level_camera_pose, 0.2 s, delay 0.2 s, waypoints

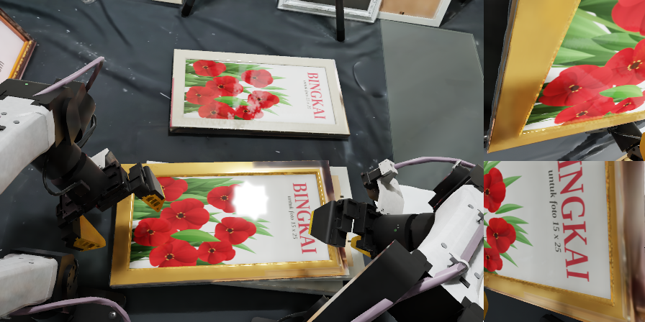R 217 611 242, -52 80 29, 84 55 -2, 94. L -106 635 257, 51 83 -22, 81 -38 45, 94. Camera 730, 10 86 51, 99 -11 0
R554653310448580529584555498094 L473659314551583478581462545094

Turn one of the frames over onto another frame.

R554661305449581529585553501094 L475667308552582475580463546094
